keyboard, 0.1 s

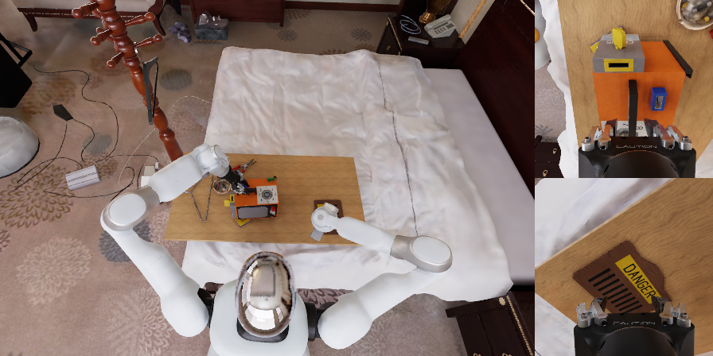R 310 1207 544, 26 88 41, -84 -1 54, 69. L -63 1087 627, 50 87 4, -8 1 100, 43. Camera 1411, 2 84 54, 100 -2 0

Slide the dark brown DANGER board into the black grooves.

R> d12 f3 w7 k1 e5 j2 z5 L> a2 r9
